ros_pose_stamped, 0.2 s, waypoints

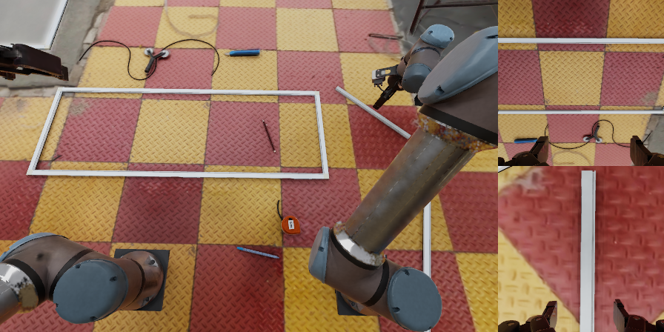R 670 -522 71, 1 0 -100, -76 65 -1, 63. L 373 390 527, 46 2 -89, -1 100 2, 88. Camera 86 12 854, 35 0 -94, 2 -100 1
right_pose: {position: {x: 0.6702, y: -0.5217, z: 0.0710}, orientation: {x: -0.416, y: 0.909, z: -0.003, w: 0.002}}
right_gripper: {position: 0.0629}
left_pose: {position: {x: 0.3727, y: 0.3902, z: 0.5266}, orientation: {x: -0.002, y: 0.971, z: 0.010, w: 0.239}}
left_gripper: {position: 0.0876}

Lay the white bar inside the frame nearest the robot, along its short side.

right_pose: {position: {x: 0.6670, y: -0.5198, z: 0.0511}, orientation: {x: -0.416, y: 0.909, z: 0.003, w: -0.001}}
right_gripper: {position: 0.0356}
